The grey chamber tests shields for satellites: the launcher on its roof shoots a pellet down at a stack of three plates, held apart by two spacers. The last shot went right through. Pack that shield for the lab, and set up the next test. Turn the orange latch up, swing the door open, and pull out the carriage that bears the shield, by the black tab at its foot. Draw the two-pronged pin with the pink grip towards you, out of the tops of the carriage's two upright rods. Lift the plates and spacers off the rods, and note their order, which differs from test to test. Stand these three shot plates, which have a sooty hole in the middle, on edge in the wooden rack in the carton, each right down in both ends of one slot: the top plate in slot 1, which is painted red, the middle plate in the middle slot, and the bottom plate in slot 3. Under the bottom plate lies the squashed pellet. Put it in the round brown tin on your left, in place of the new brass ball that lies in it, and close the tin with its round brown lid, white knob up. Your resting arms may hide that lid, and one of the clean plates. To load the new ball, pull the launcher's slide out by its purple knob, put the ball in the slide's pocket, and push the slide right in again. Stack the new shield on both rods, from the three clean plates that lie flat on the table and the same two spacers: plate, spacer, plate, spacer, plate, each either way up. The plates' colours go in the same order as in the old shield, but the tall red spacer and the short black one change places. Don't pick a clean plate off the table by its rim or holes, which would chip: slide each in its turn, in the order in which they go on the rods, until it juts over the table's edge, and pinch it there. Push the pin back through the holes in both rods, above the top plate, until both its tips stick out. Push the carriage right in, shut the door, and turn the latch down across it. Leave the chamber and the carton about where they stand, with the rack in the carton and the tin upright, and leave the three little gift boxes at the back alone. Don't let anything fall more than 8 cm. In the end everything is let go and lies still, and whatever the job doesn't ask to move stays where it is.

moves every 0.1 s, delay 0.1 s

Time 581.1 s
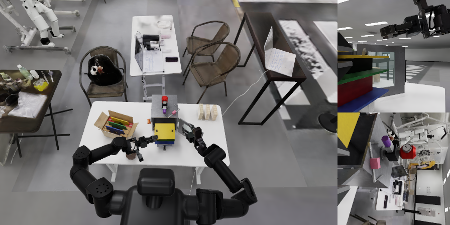C556 R535781411458525587590499543044e603768290 L486799397594500534500600501015e383753330

R481490533496492498500 L491500488
R487491522498494499500 L494500492
R489494521499495499500 L494500492
R486500523497494498500 L493500491
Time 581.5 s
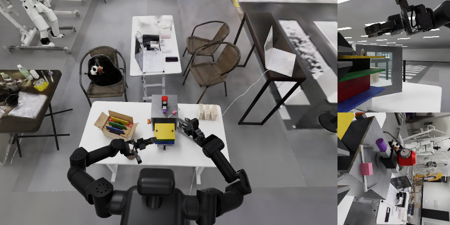C556 R529779421450530581585499553044e598767302 L484799393594499534500600501015e380753328

R486497523498494498500 L493501491
R489496519499495498500 L495501493
R492499514498496499500 L496500495
R492499511498497499500 L497500497
